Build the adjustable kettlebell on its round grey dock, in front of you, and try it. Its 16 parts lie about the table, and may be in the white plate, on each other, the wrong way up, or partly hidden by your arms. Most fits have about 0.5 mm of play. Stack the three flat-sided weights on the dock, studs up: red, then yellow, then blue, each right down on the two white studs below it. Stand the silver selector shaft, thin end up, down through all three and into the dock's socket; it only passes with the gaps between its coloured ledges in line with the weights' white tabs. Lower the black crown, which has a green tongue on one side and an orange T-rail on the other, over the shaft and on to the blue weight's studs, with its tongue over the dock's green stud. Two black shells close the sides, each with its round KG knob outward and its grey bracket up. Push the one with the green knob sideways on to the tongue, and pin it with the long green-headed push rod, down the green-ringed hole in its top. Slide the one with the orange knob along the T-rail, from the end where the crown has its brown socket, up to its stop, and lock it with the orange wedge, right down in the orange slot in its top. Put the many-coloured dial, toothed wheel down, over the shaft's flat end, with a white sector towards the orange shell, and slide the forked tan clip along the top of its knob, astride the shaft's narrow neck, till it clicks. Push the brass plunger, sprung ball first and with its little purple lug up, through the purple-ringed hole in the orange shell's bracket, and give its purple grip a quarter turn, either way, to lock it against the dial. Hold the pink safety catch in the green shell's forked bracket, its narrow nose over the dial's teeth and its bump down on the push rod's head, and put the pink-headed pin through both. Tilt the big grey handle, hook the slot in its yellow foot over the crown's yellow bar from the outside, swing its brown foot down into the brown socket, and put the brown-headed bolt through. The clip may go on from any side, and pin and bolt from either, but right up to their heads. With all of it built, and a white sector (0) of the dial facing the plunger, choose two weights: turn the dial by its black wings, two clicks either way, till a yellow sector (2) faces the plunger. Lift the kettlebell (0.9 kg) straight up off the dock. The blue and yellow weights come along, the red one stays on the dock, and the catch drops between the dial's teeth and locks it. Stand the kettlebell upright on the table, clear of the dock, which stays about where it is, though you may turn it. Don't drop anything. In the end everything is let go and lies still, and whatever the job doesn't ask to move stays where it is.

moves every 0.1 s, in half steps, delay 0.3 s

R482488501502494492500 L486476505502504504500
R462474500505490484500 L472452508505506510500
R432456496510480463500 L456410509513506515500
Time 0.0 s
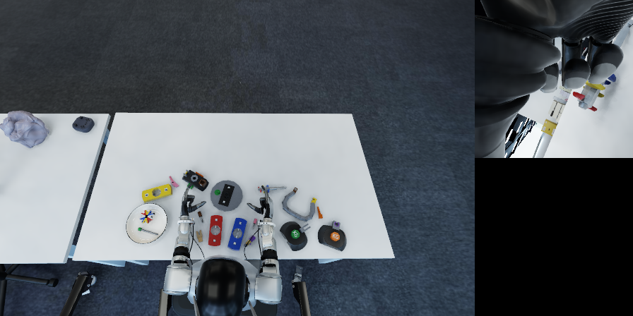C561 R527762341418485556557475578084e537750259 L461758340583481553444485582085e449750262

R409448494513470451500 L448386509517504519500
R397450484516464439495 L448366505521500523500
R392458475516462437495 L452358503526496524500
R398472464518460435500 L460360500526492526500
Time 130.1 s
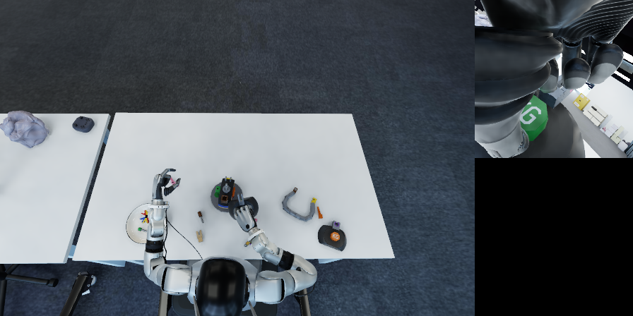C561 R509743318489589544424464554037e565731263 L445711343586498551456446572030e429739266

R451534457491418477490
R459536460488420475490
R472538464484422473490
R480544463480424469490
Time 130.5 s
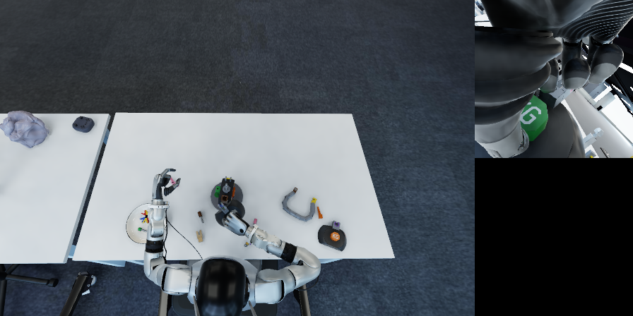C561 R498746312481590539403476509037e566724269 L445711343586498551456446572030e429739266

R492548466474428466490
R500548470472430462490
R513550477467434456490
R519550483467440452490
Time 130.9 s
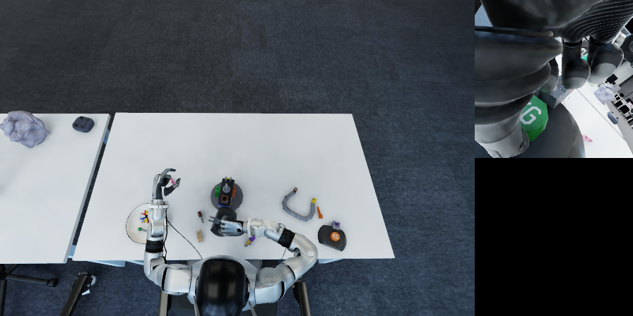C561 R493751307482595525407492464037e562719279 L445711343586498551456446572030e429739266

R525546488467450450490
R526540492469460450490
R524542499478476461490
R522546503484488475490
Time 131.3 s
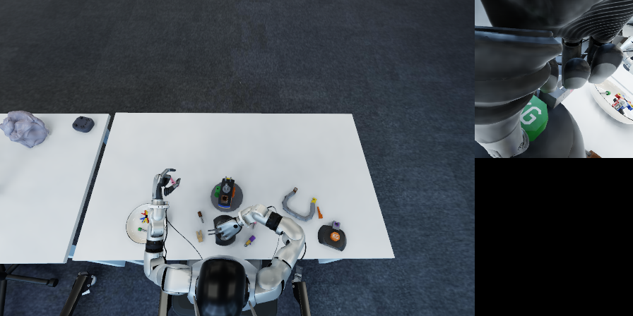C561 R493759303501600504430503429037e551713291 L445711343586498551456446572030e429739266

R516530505493496488490
R508512505
hold
hold
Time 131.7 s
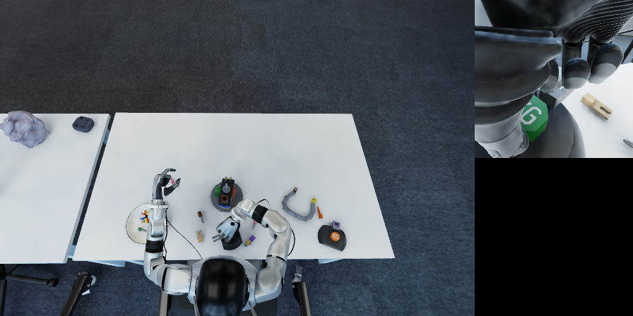C561 R496766302521598493443506418037e540712296 L445711343586498551456446572030e429739266

hold
hold
hold
R496496500
R496498500
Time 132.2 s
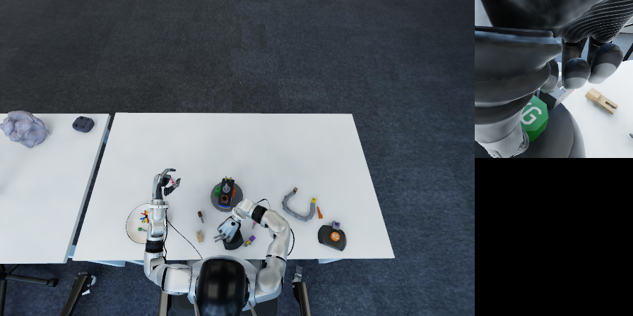C561 R497767302522597493444507418037e540712297 L445711343586498551456446572030e429739266

hold
hold
hold
hold
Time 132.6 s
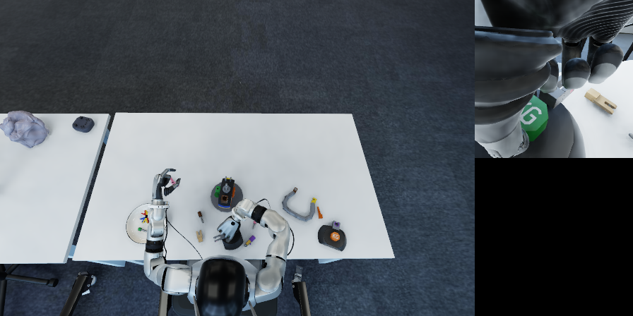C561 R497767302522597493443507418037e539712297 L445711343586498551456446572030e429739266

R500504498498500500490
R500510498496502500490
R500514500
R502516500496502500490
R504516500e492494502
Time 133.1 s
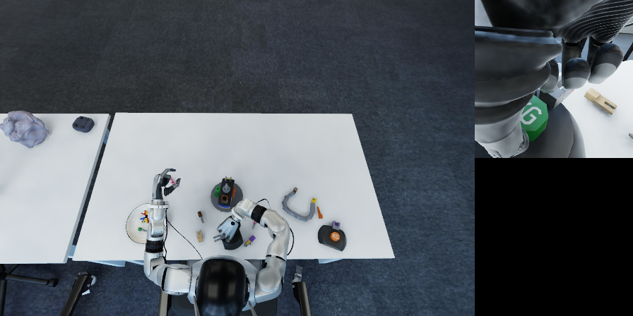C561 R497767302522597492443506418037e539712297 L445711343586498551456446572030e429739266

R504512500e494490502
R502506498
R500504498
hold
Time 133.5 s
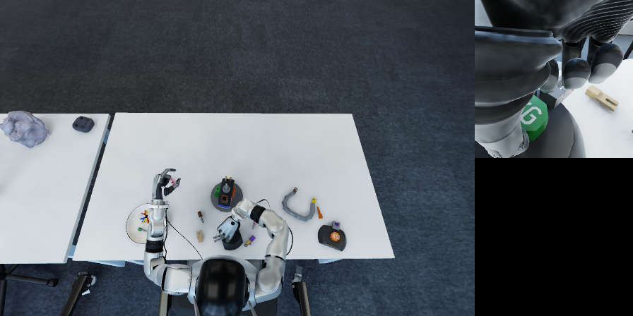C561 R497769302522597491443505418037e538713297 L445711343586498551456446572030e429739266

hold
hold
hold
R500500500500500500514
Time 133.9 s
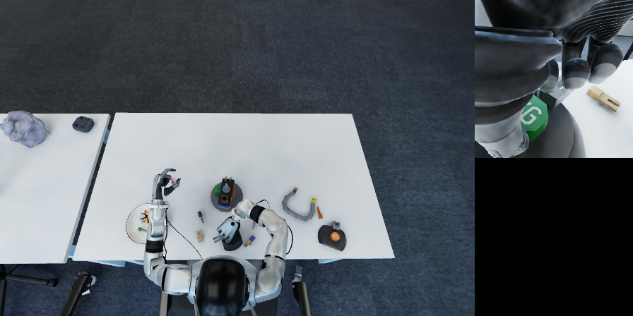C561 R497769302522597490443504418037e537712297 L445711343586498551456446572030e429739266

hold
hold
R502500500500500500493
R502502500500500500491
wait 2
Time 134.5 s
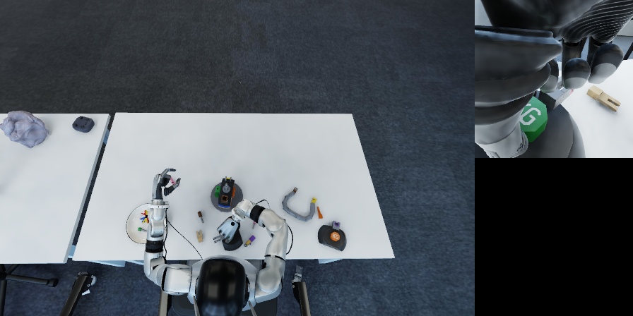C561 R497769302522597490443504418041e537712297 L445711343586498551456446572030e429739266

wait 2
R500500502500500500515
R498500504500500500515
R504490500500500500507
R508480496
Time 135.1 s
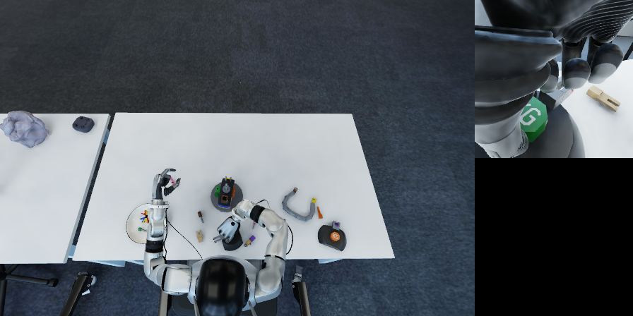C561 R497769302521597490443504418039e538712297 L445711343586498551456446572031e429739266

R513466487
R511454483
R505466486e518470499
R497482490
